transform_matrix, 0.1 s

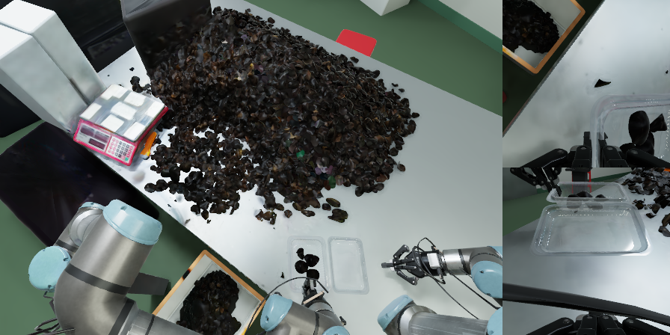R 267 -445 53, -16 75 -64, 98 20 -1, 1. L 122 -180 88, 37 8 -93, 90 20 38, 9. Camera 58 -15 1018, 44 10 -89, 23 -97 0
right matrix: -0.125 0.979 -0.160 0.267 0.631 0.203 0.749 -0.445 0.766 -0.007 -0.643 0.053; gripper: 0.001
left matrix: -0.219 0.904 0.369 0.122 0.976 0.202 0.084 -0.180 0.002 0.378 -0.926 0.088; gripper: 0.009

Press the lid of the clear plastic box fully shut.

right matrix: -0.126 0.979 -0.161 0.266 0.631 0.204 0.749 -0.438 0.766 -0.007 -0.643 0.049; gripper: 0.000
left matrix: -0.217 0.904 0.369 0.122 0.976 0.201 0.084 -0.180 0.002 0.379 -0.926 0.088; gripper: 0.000
